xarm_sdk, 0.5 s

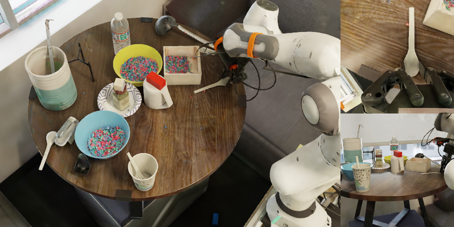R 410 -198 17, 14 23 -96, 86 -52 0, 36. Camera -8 696 1284, 33 -43 -84, -79 -61 1
arm.set_servo_cartesian([410.1, -198.2, 16.8, -180.0, -15.3, 58.8])
arm.set_gripper_position(346)

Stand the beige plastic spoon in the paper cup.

arm.set_servo_cartesian([407.5, -151.5, 112.0, -185.4, -9.0, 67.2])
arm.set_gripper_position(5)
